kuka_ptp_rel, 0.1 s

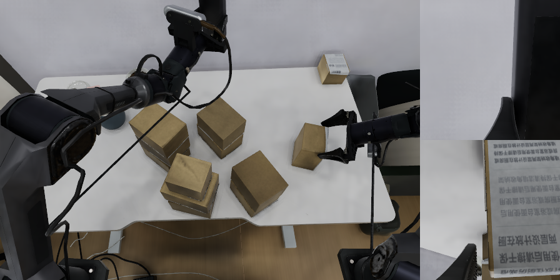R joints -30 128 -59 60 55 31, 341 -314 117, 22 67 -71, -95 31 0, 99. L joints -28 126 -83 -1 -43 2, 548 -6 373, 87 -49 8, -49 -87 0, 62. Camera -1 3 770, 48 1 -88, -3 -100 -3

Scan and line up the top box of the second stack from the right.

R: PTP_REL {A1 0.74, A2 1.40, A3 -0.16, A4 1.47, A5 -0.80, A6 -1.23}
R: GRIP(99.8)
L: GRIP(44.7)
